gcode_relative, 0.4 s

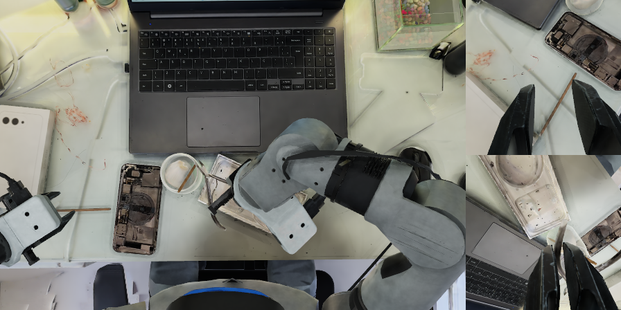R 174 -16 151, -7 14 -99, -66 73 15, 6. L 156 245 112, 43 -49 -76, -83 -54 -13, 27. Camera 161 6 862, 9 -1 -100, 0 -100 1

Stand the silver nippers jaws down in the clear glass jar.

T1 G91 G1 X0.7 Y12.7 Z10.4 A1.4 B8.6 C-9.7 S0.0
T2 G91 G1 X-0.9 Y-3.5 Z-8.5 A3.5 B2.6 C-3.6 S25.8
